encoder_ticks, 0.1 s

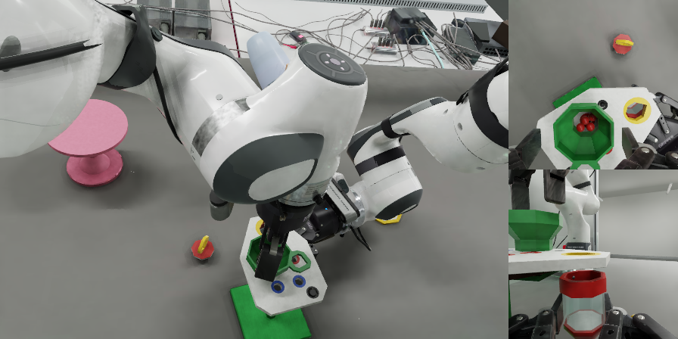R joints 58 45 -18 -123 117 83 -161, 267 39 109, -36 93 4, 93 36 2, 40. L joints -19 -2 -47 -131 -3 129 -136, 192 51 219, 0 0 -100, 94 -33 0, 85. Camera -116 197 787, 63 -19 -75, -13 -98 14
2712,2558,1838,648,3382,2993,213,40,1828,2022,1511,559,2017,3517,505,85

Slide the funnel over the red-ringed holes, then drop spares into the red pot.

2723,2560,1829,650,3385,2990,225,1,1828,2031,1509,560,2022,3524,500,85
